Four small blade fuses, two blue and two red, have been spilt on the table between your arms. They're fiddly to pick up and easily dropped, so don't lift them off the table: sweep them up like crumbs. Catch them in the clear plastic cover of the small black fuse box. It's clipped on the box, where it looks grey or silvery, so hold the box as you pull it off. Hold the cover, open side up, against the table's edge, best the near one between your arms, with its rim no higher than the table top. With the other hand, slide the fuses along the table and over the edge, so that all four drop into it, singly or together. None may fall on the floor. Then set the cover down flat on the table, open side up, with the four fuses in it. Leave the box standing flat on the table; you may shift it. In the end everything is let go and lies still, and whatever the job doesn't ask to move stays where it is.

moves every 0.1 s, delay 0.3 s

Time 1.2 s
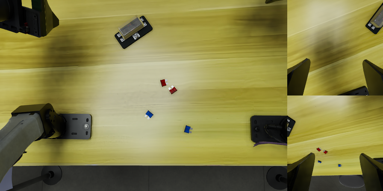C581 R537632320488598518591518462071 L435637315534577555591489459087

R426529510491528499500 L546520505524527489500
R429528508492527498500 L544516506524526489500
R432528506492527496500 L543514505523525490500
R440528502492525494500 L542509508522522491500
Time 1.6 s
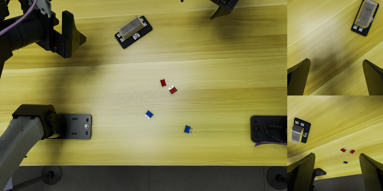C581 R513645321491599507580511442071 L447652313552565555578489438087

R447528499491523492500 L542508509520519491500
R463526496491519491500 L538504511517514492500
R474525495492516491500 L534501512514510493500
R491520493493512490500 L527494513512506494500
